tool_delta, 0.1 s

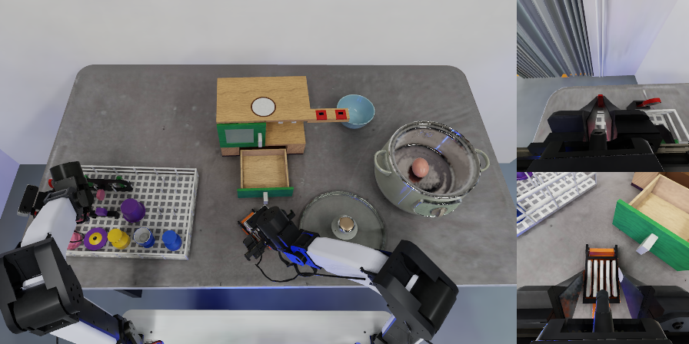R 7 900 287, -40 81 43, 73 0 68, 60. L -543 822 299, -80 60 2, 3 0 100, 9. Camera 915, 1 89 46, 100 -1 0

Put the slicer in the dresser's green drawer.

R500500500500500500459 L504500496500500500491
